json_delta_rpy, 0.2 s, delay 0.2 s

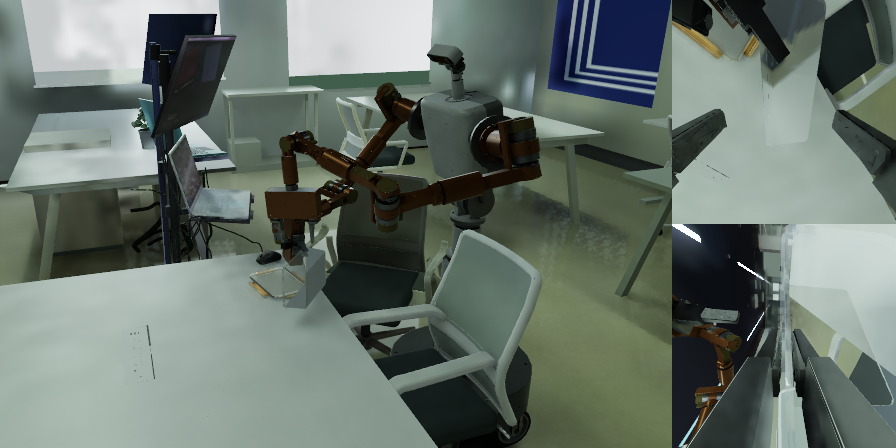R 548 112 185, -4 100 -5, 6 -4 -100, 6. L 582 158 251, -7 4 -100, -79 61 9, 84. Camera 1032 1743 896, -32 -88 -34, -94 34 0

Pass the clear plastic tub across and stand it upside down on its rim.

{"right": {"position": {"x": 2.4, "y": -3.4, "z": -0.7}, "rotation": {"roll": 1.7, "pitch": 2.0, "yaw": -0.4}, "grip": 0.00}}
